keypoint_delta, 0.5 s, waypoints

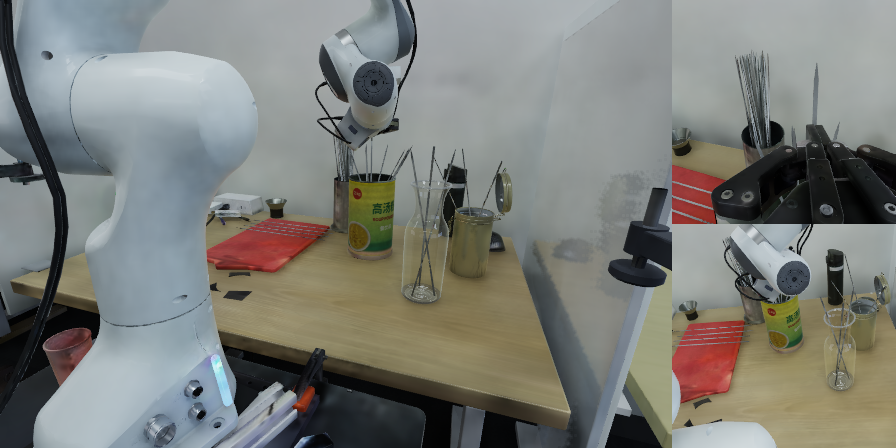R 95 53 951, 9 26 96, 100 -1 -9, 3. Camera 386, 0 31 95, 100 0 0

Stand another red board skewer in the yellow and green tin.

R502527495509494500500494500
